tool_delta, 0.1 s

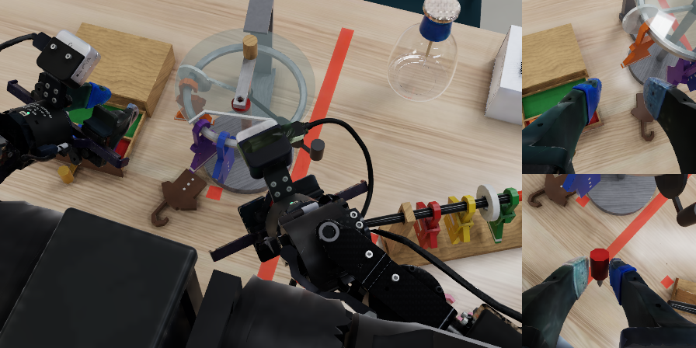R 12 651 290, -19 82 54, 90 -6 42, 15. L -162 627 409, 51 57 64, 80 -4 -60, 36. Camera 800, 0 89 45, 100 0 0

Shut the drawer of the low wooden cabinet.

R519509497497512499485 L470486495507497496499
